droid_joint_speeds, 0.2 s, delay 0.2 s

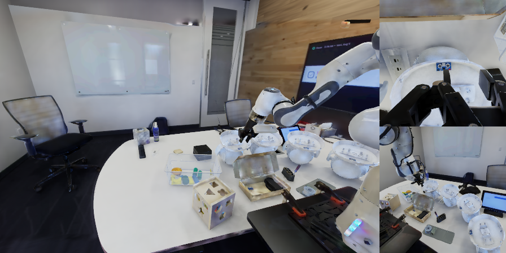R joints -65 41 63 -132 -79 152 60, 570 47 254, 33 6 -94, 4 100 8, 42. Camera -150 634 655, 89 -29 -35, -29 -96 3

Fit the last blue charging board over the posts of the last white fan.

[-0.08, -0.12, 0.06, -0.25, 0.05, 0.03, 0.15, 0.54]
